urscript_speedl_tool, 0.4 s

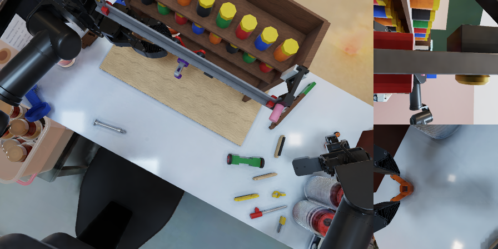R 568 775 -10, 49 86 14, -28 0 96, 44. L -2 542 233, 86 -25 -44, -45 1 -89, 27. Camera 840, 9 99 9, 100 -9 0

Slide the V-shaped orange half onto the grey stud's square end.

speedl(in_tool([-0.001, -0.001, 0.006, 0.00, 0.00, 0.00]), a=5) # right
rq_move(148) # right
speedl(in_tool([0.000, 0.000, 0.000, 0.00, 0.00, 0.00]), a=5) # left
rq_move(255) # left
